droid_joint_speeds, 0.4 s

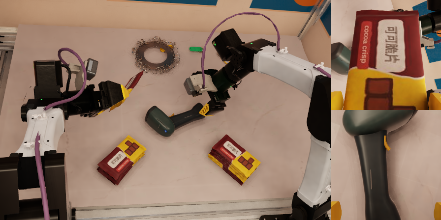R joints 24 112 89 -52 -26 -83, 359 -67 108, 2 49 -87, 93 30 19, 71. L joints 4 71 41 -12 66 -24, 289 172 207, 36 -89 -28, -32 -39 86, 65. Camera -239 205 887, 58 -18 -80, -10 -98 14

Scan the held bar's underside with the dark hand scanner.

[0.02, 0.17, 0.19, -0.09, 0.01, -0.13, 0.24, 0.00, 0.02, 0.01, -0.03, 0.01, 0.02, 0.75]
